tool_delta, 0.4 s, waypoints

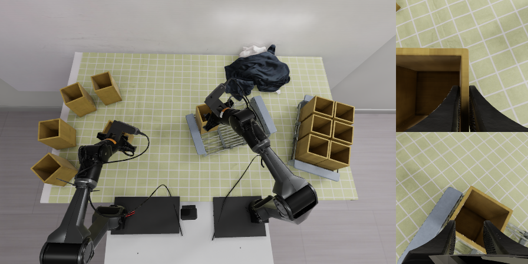R 75 749 357, -37 80 47, 67 -13 73, 30. L -259 813 272, 9 85 52, 93 12 -35, 6. Camera 982, 4 94 35, 100 -4 0

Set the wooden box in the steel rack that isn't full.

R544450489520514443499 L540587493488514557494
